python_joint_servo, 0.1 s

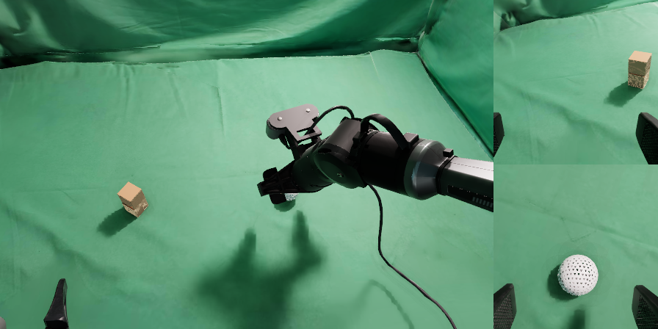R joints 37 103 -67 -14 34 27, 348 -71 80, 40 13 -91, 30 -95 0, 82. L joints -2 0 0 19 22 -4, 170 321 131, 96 8 -28, 2 -98 -20, 100. Camera 25 33 594, 58 -4 -82, -7 -100 0
right.servo_j([0.646, 1.804, -1.165, -0.236, 0.596, 0.465])
right.gripper.move(0.082)
left.servo_j([-0.043, 0.005, 0.002, 0.335, 0.376, -0.072])
left.gripper.move(0.100)

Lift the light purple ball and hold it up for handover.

right.servo_j([0.623, 1.883, -1.170, -0.234, 0.526, 0.450])
right.gripper.move(0.070)
